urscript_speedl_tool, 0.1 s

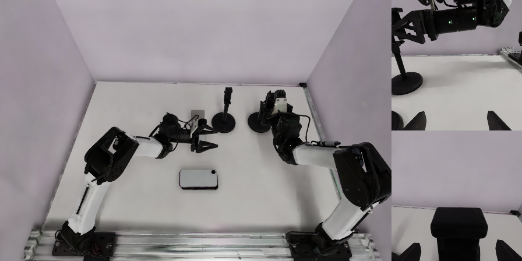R 311 699 592, 0 12 99, 100 -7 1, 76. L 84 759 463, 100 4 -6, -6 0 -100, 62. Camera 888, 1 84 55, 100 -1 0

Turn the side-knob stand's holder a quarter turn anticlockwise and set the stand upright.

speedl(in_tool([0.030, 0.018, -0.096, -0.02, 0.00, 0.03]), a=5) # right
rq_move(49) # right
speedl(in_tool([0.000, 0.000, 0.000, 0.00, 0.00, 0.00]), a=5) # left
rq_move(86) # left
